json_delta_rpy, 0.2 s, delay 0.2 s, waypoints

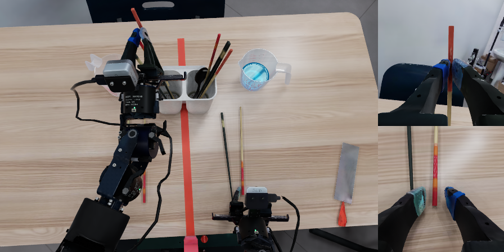R 187 -137 20, 76 -6 -65, -6 -100 1, 21. L 453 75 294, 97 -5 26, -11 -97 22, 4. Camera 140 7 754, 28 -2 -96, -5 -100 1

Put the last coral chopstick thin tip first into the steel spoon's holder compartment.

{"right": {"position": {"x": 1.4, "y": 0.2, "z": -9.3}, "rotation": {"roll": 0.5, "pitch": -0.9, "yaw": 0.0}, "grip": 0.25}, "left": {"position": {"x": -6.6, "y": -6.8, "z": -60.6}, "rotation": {"roll": -0.8, "pitch": 2.2, "yaw": -0.5}, "grip": 0.00}}
